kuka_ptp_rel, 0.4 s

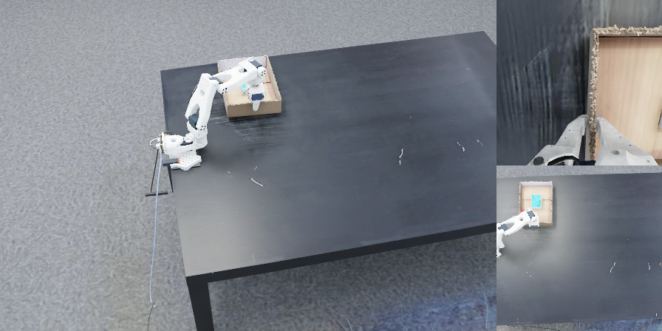R joints -29 28 -20 84 -117, 207 110 42, -1 -2 -100, 0 100 -2, 4. Camera 8 -932 1066, 11 63 -77, 99 -17 0

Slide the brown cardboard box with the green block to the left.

PTP_REL {A1 -0.23, A2 2.66, A3 -0.76, A4 -2.02, A5 -0.54}
GRIP(21.9)
